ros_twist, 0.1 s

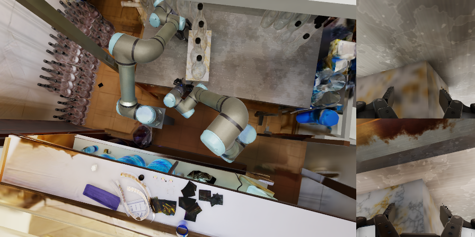R 301 110 63, 64 -18 -74, 27 96 0, 70. L 638 153 55, -32 -73 -60, 92 -39 0, 71. Camera -26 -5 1282, 4 11 -99, 19 -98 -10

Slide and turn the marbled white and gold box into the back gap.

right_twist: {linear: {x: 0.000, y: 0.000, z: 0.000}, angular: {x: 0.00, y: 0.00, z: 0.00}}
right_gripper: {position: 0.070}
left_twist: {linear: {x: -0.009, y: -0.001, z: 0.002}, angular: {x: 0.00, y: 0.00, z: 0.00}}
left_gripper: {position: 0.071}
